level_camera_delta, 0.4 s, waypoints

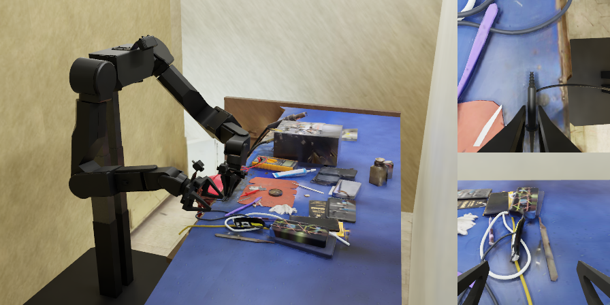R -47 704 1468, 87 35 -34, -36 -2 -93, 99. L -2 772 1681, -19 91 -37, -92 -3 40, 14. Camera 799, 0 34 94, 100 0 0

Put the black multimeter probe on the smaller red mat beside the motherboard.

R499502500 L502456495498500498486
